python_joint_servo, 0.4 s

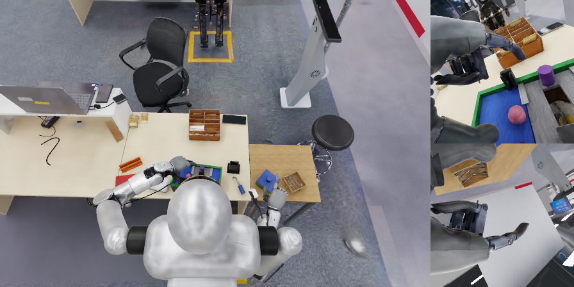R joints 13 18 -24 -92 68 -39 -28, 329 -333 170, 85 -2 -52, 46 -43 78, 97, tips 54 88 122, 46 202 105, 15 109 55, -1 115 59, -24 114 57. L joints -46 33 -65 -99 -24 -28 14, 382 107 173, 2 -12 -99, -77 63 -9, 92, tips 49 -96 115, 49 -193 122, 17 -105 64, 1 -110 63, -23 -110 63. Camera -118 -38 1402, 48 0 -88, 1 -100 0
right.servo_j([0.235, 0.309, -0.418, -1.604, 1.180, -0.673, -0.481])
right.gripper.move(0.097)
right.move_thumb(0.054, 0.088, 0.122)
right.move_index(0.046, 0.202, 0.105)
right.move_middle(0.015, 0.109, 0.055)
right.move_ring(-0.001, 0.115, 0.059)
right.move_little(-0.024, 0.114, 0.057)
left.servo_j([-0.811, 0.577, -1.139, -1.736, -0.415, -0.488, 0.236])
left.gripper.move(0.092)
left.move_thumb(0.049, -0.096, 0.115)
left.move_index(0.049, -0.193, 0.122)
left.move_middle(0.017, -0.105, 0.064)
left.move_ring(0.001, -0.110, 0.063)
left.move_little(-0.023, -0.110, 0.063)

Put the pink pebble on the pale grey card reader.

left.servo_j([-0.814, 0.582, -1.143, -1.737, -0.415, -0.489, 0.246])
